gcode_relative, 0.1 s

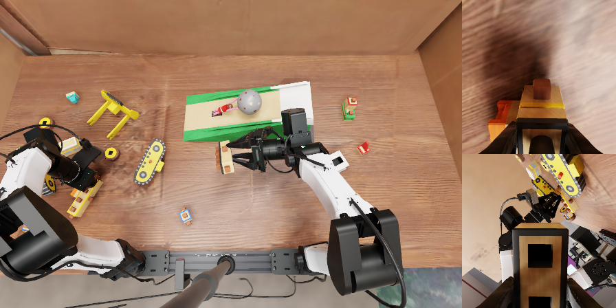R 287 -35 189, 2 97 -24, -68 -16 -71, 31. L 244 412 49, -1 -1 -100, -44 -90 2, 31. Camera 53 -33 850, 33 0 -95, -1 -100 0

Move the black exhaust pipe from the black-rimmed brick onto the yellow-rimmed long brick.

T1 G91 G1 X0.0 Y0.0 Z0.0 A0.0 B0.0 C0.0 S0.0
T2 G91 G1 X-2.0 Y-0.1 Z-0.9 A0.2 B0.5 C0.2 S0.0
